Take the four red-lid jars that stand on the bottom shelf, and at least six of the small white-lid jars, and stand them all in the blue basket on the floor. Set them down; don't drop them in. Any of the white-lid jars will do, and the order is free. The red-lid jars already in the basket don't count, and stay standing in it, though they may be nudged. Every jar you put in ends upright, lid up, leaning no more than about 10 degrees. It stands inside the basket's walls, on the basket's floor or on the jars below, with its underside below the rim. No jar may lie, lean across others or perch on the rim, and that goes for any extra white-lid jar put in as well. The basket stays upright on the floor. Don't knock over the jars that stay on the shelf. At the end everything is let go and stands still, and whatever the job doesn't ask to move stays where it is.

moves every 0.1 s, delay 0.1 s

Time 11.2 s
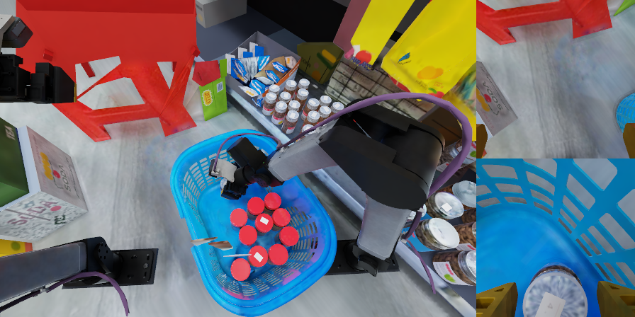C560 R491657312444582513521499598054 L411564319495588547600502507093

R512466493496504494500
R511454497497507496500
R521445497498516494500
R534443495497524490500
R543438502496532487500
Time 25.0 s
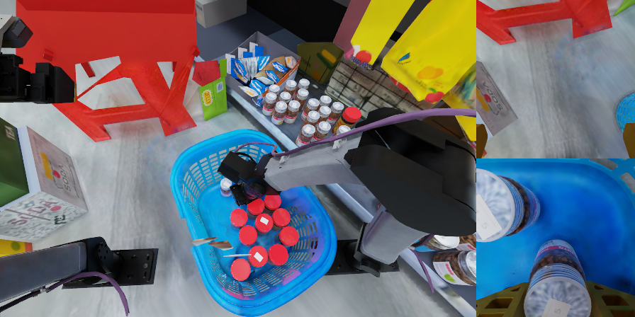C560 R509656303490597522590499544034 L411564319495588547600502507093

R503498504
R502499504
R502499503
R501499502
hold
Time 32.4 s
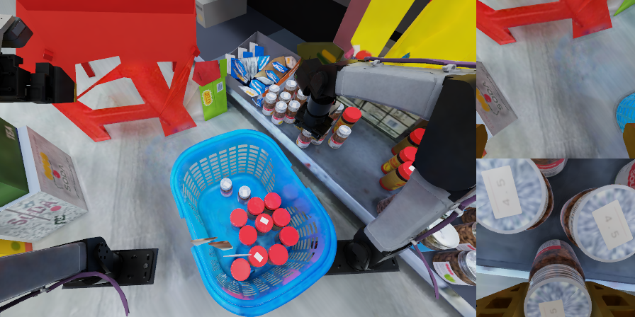C560 R560629346520597516571497430035 L411564319495588547600502507093

R501499497499501499466
R498491495
R495483494498501499490
R492476498500500500490
R490473501501501500490
R491481498
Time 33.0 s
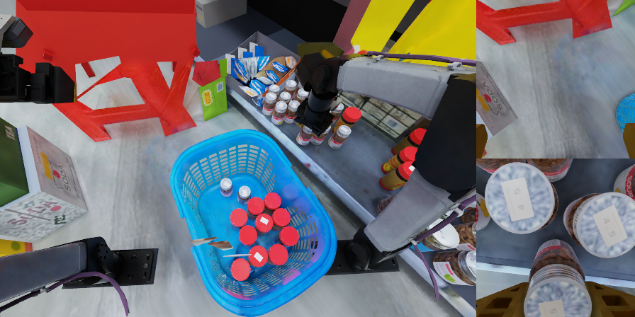C560 R559624348520596518571498429035 L411564319495588547600502507093

R494488494
R498494491
R499495492
R499495493
R498495494
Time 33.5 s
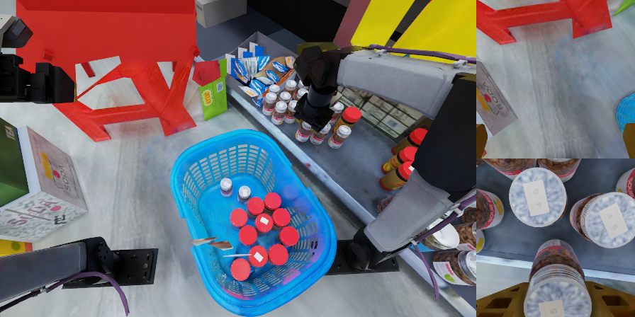C560 R558622348520596517571498429035 L411564319495588547600502507093

R498495495
R499495497
R500496499
R501496500
R501496501
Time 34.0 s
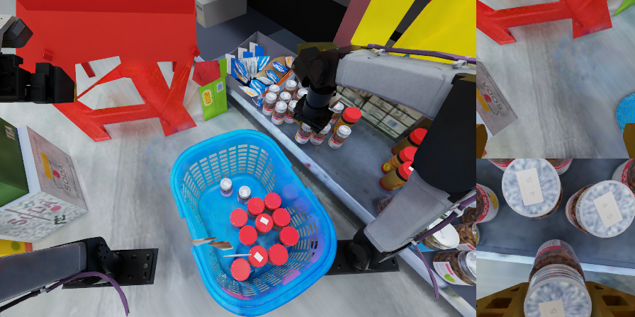C560 R558622347520597515570496429035 L411564319495588547600502507093

R501497501
R501497501
R501497501
R501497501
R501497501
R501497501
R500497501
R500498501
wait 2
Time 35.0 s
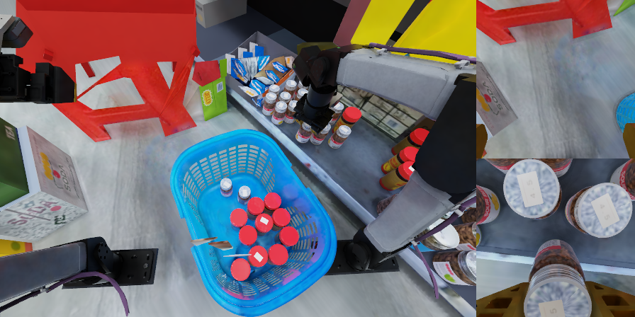C560 R558621347521596516570497429035 L411564319495588547600502507093

hold
R498487488498498499490
R496474476495498498490
R488457458495495498490
R483448446495493498490
R480447436496491498490
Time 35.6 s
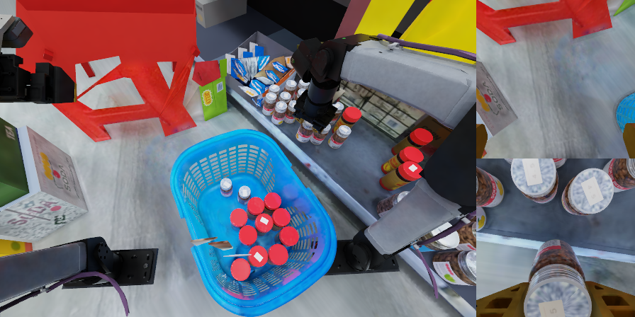C560 R553610339520596518574497433035 L411564319495588547600502507093

R481449434496492498490
R477462435497494498490
R473474437497495498490
R466492436498496499490
R463503436498497500490
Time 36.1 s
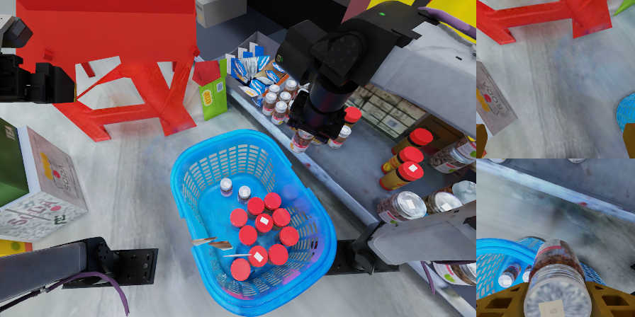C560 R538592314514596524585501447035 L411564319495588547600502507093

R465517438499499501490
R471530439498501500490
R481546446498502499490
R483554453499501500490
R501557468500501501490
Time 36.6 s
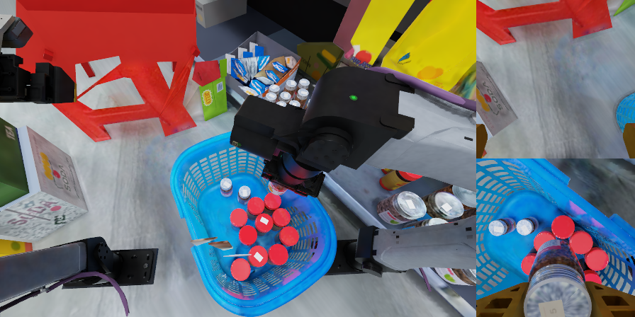C560 R526601288511597524590500457035 L411564319495588547600502507093

R514555479501499502490
R519551491
R516548497501500502490
R507544501
R504541502500501499490
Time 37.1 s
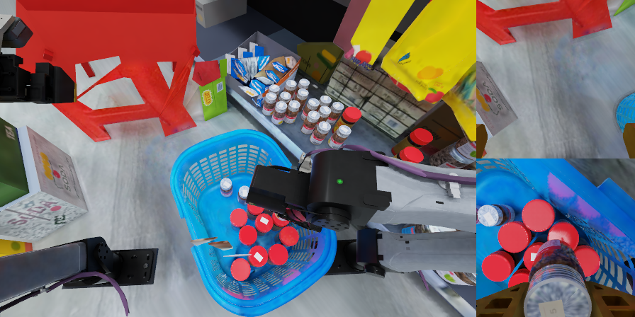C560 R534619281510597524591501458035 L411564319495588547600502507093

R504534501499501498490
R506530500499501496490
R507524500498501495490
R507519500498501495490
R506515500498500495490
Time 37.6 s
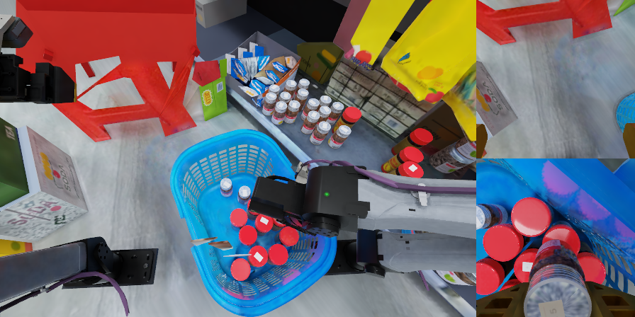C560 R534625281509597524591502458035 L411564319495588547600502507093

R508515500498501495490
R509515499498501494490
R509515499498501494490
R508512499498500495490
R504506500
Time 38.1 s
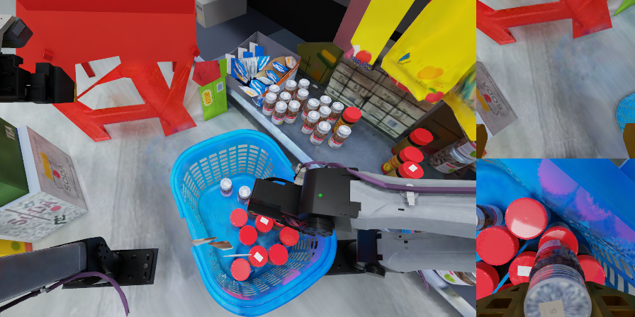C560 R536629281513596523591498458035 L411564319495588547600502507093

R501502500
hold
hold
hold
hold
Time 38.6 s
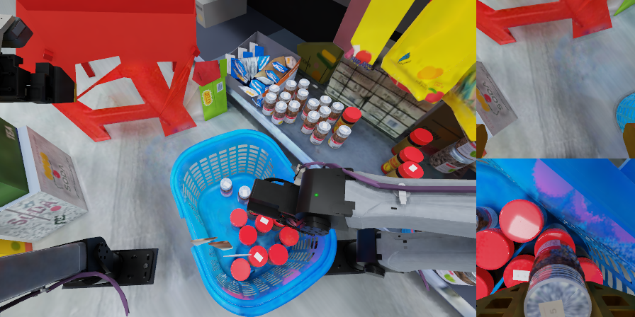C560 R536629282513596523591498458035 L411564319495588547600502507093

R500502500
R500504500
R500504500500500500521
R501503499500500500520
R504501498500500499519
